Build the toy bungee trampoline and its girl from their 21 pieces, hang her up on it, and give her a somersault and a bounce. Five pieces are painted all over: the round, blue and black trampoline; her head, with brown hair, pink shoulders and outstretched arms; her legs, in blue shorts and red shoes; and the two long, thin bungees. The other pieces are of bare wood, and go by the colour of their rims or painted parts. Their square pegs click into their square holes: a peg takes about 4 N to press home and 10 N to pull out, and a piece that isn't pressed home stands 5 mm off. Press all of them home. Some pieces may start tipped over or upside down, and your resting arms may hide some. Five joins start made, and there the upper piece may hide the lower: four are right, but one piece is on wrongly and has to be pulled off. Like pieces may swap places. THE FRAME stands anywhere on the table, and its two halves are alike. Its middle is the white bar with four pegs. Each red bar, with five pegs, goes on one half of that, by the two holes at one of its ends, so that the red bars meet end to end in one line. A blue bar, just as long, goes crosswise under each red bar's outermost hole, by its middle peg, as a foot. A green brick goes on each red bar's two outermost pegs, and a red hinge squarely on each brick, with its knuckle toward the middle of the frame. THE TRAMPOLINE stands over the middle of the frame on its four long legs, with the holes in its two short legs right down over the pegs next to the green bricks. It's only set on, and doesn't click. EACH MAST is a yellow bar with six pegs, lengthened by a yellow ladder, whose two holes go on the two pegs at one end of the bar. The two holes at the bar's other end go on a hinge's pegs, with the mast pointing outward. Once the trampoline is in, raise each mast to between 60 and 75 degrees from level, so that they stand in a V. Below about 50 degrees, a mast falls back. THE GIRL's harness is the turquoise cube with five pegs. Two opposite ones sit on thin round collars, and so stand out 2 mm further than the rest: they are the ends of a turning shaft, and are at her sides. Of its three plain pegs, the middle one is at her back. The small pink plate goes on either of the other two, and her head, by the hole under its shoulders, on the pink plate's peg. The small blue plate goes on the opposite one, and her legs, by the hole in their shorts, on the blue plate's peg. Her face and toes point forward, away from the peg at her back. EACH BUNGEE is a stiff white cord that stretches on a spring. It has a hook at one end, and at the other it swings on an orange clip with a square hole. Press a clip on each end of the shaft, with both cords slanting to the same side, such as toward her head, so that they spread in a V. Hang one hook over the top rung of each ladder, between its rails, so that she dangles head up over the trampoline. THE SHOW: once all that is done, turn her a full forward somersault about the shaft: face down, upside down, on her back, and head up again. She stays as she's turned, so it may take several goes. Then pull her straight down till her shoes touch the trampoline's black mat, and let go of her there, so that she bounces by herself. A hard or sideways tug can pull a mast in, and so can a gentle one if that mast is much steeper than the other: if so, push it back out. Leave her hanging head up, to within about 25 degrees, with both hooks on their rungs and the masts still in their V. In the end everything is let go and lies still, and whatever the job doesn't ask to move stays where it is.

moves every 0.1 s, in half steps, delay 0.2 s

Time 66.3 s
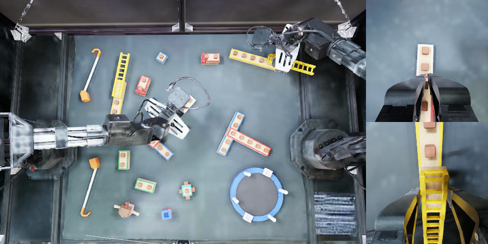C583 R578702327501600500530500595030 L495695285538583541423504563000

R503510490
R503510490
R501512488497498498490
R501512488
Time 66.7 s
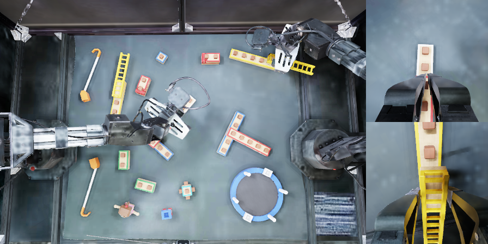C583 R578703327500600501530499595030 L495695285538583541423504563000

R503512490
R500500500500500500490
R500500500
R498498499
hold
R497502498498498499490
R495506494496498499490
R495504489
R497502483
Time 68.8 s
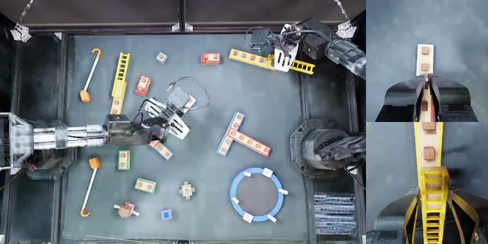C583 R578703328502600500529499596031 L495695285538583541423504563000

R504504481
R501502478496500502490
R494502481
R495502484
R493500493
R491500499502500501490
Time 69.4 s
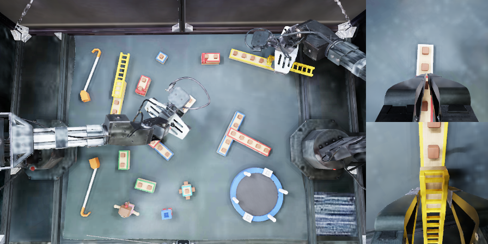C583 R578704326501600499529501596031 L495695285538583541423504563000

R490500500
R495500504501498498490
R499500509
R506500509502498497490
R511500508501498496490
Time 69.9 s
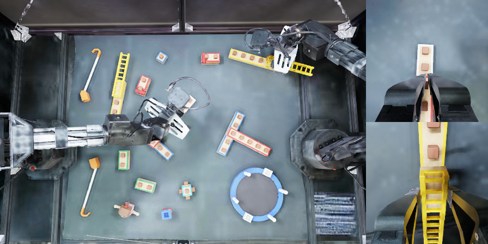C583 R578704326501600499529500596031 L495695285538583541423504563000

R509500504
R510500497
R510498490
R511498488
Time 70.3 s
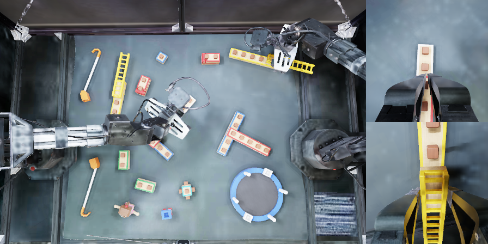C583 R578704328502600500528499596031 L495695285538583541423504563000

R507498483497500500490
R501498481
R499496484
R496496485499502502490
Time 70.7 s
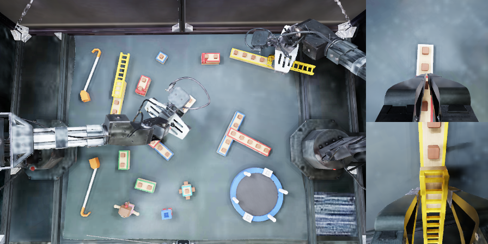C583 R579704327502600499528500596031 L495695285538583541423504563000

R489496485499502504490
R491494486
R490496493
R490498500503498500490
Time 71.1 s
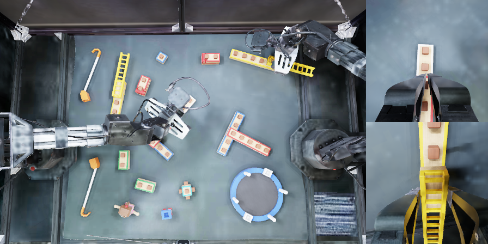C583 R579704326501600498530501596031 L495695285538583541423504563000

R488498503
R495502504
R502506501
R507508500500498497490
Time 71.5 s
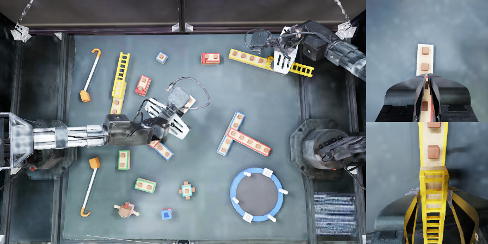C583 R578704326501600499529501596031 L495695285538583541423504563000

R507510497
R506512495
R506514492
R507518490497500498490
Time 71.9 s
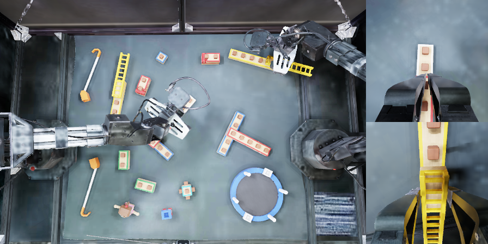C583 R578705327501600500529500596031 L495695285538583541423504563000

R507520487
R508522486495500496490
R509522484494500495490
R507518483492498497490
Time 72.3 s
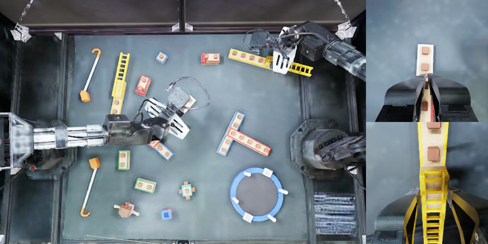C583 R578705327501600500529500596031 L495695285538583541423504563000

R500500500500500500490
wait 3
R502508494498500499490 L488486523499496504500
R504514491496500499490 L478470548499492509500
R504516488 L476466557497490508500
R503518485494500498490 L471470568494488508521
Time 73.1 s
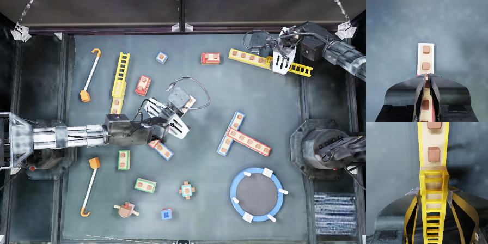C583 R578706327501600500529500596031 L495695285538583541423503564000

R505522484492500497490 L467480570493488510521
R507524480492500497490 L467484565493488510514
R507524480492500497490 L465486566490488510522
R507526480491500496490 L461490568487490511521
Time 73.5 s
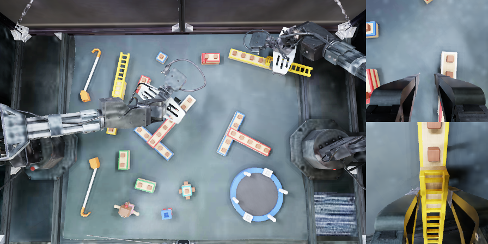C583 R578706327501600499529500596031 L488692297527587540420498559019

R508526479491500496490 L463492565489492509511
R507526480491500496490 L459498567485492507522
R507526480491500496490 L457504565483492507521
R507526480491500496490 L461508561483492507511
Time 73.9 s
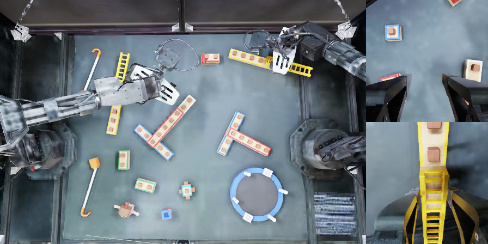C583 R578706327501600499529500596031 L482690307520591535417496556045

R506520485492500497490 L464522560484494505500
R505516486494500498490 L469532556485496504500
R503514490497500498490 L471534550486496502500
R503514490 L483520534490496500500
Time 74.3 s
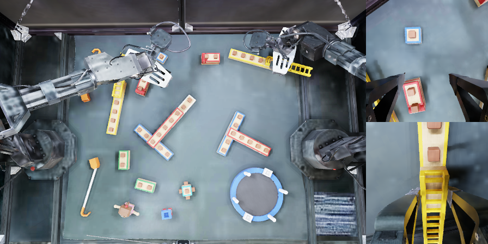C583 R578706327501600499529500596031 L475692316515595528416497555061

R502506494498500499490 L495508516496496499500
R500498500500500500490 L504502505
L506500502
L503502502
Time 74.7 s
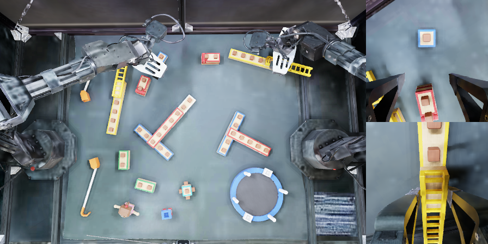C583 R578706327501600499529500596031 L471696323513597522415499553061

R500502497500500500515 L505500504
R500502497500500500515 L506500502
R501502498500500500513 L504500501
L503500502
L503500502
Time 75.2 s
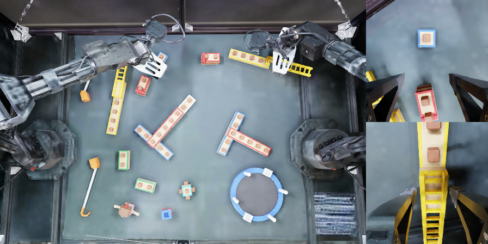C583 R578706327501600500529500596043 L471696323513597522415499553061

L504500501
L504500501
R501490496
R501480496
R501474498
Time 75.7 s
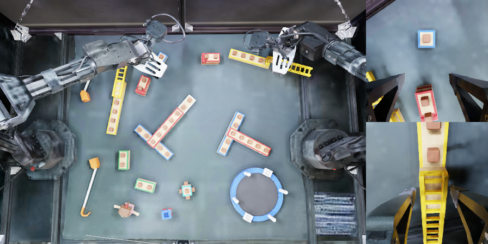C583 R578706327501600499529500596044 L471696323513597522415499553061

R498470503
R497470508
R497470508
R497470508
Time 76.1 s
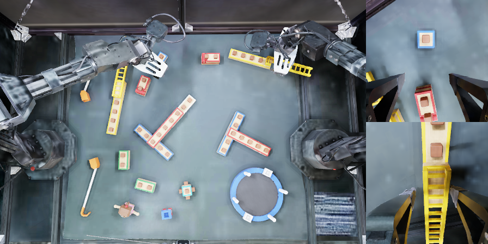C583 R578704326502600498529502596044 L472696323513597522415499553061

R498470506
R498476506
R498482506
R498486506
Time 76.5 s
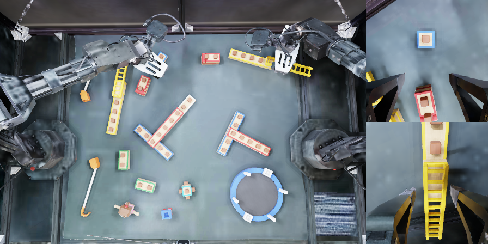C583 R578701326502600498529502596044 L472696323513597522415499553061

R498488506
R498488506
R498488506
R498488506
R498488506
R498488506
R499490504
R500494503
